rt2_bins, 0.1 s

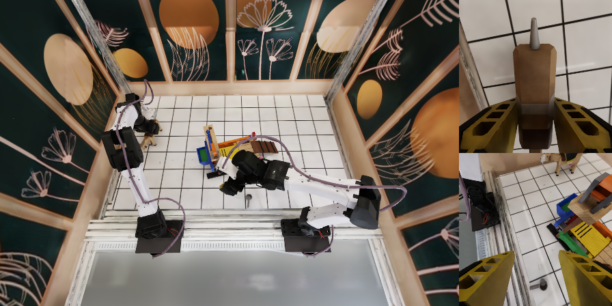R 148 25 192, 24 65 -72, 94 -35 -1, 62. L 470 410 70, 25 -4 -97, -17 -99 0, 40. Camera -182 3 951, 51 1 -86, -1 -100 -1

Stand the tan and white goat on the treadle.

0 128 128 128 128 128 128 84 126 128 131 127 130 128 255
